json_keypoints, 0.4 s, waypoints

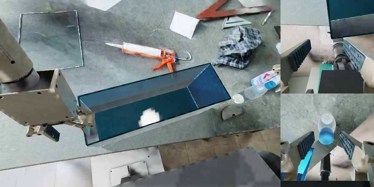R 362 -638 190, -9 15 -98, -86 -52 0, 50. L 317 105 286, -28 2 -96, -5 -100 -1, 62. Base. Head -14 69. Camera 260 -15 631, 35 -17 -92, -22 -97 9
{"right": {"points": [373.4, -656.6, 307.9, 392.4, -620.0, 190.0, 332.5, -656.2, 189.8]}, "left": {"points": [351.3, 102.8, 401.4, 315.1, 64.4, 286.2, 319.3, 145.9, 286.6]}, "base": [0.0, 0.0, 0.000], "head": [-0.247, 1.200]}

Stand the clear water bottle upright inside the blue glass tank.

{"right": {"points": [373.4, -656.5, 307.1, 390.7, -621.0, 189.1, 334.4, -655.0, 189.0]}, "left": {"points": [351.3, 102.7, 401.5, 315.1, 64.1, 286.3, 319.3, 146.0, 286.7]}}
